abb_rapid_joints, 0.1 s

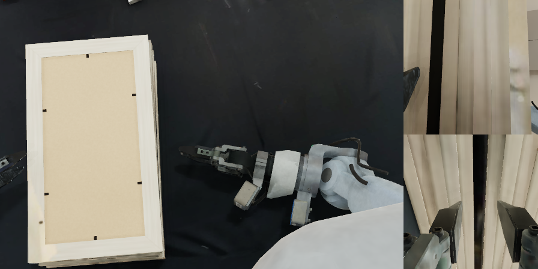R joints -56 73 -17 43 -98 22 56, 354 52 84, 42 91 -5, 0 5 100, 31. L joints 51 -48 -4 -30 -55 36 85, 388 329 132, 41 -88 -26, -2 -30 95, 101. Camera 94 79 1175, 25 -6 -97, -21 -98 0
T_ROB_R: MoveAbsJ [-55.6,73.0,-16.8,43.3,-98.2,22.4,56.2], vmax, fine, tool0;
T_ROB_R: g_MoveTo 30.7;
T_ROB_L: MoveAbsJ [51.1,-47.9,-4.0,-30.3,-54.7,36.3,84.7], vmax, fine, tool0;
T_ROB_L: g_MoveTo 101.4;

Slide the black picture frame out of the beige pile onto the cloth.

T_ROB_R: MoveAbsJ [-54.9,75.5,-16.9,42.4,-98.2,21.5,54.5], vmax, fine, tool0;
T_ROB_R: g_MoveTo 29.6;
T_ROB_L: MoveAbsJ [50.3,-48.3,-1.2,-31.5,-57.5,36.5,83.2], vmax, fine, tool0;
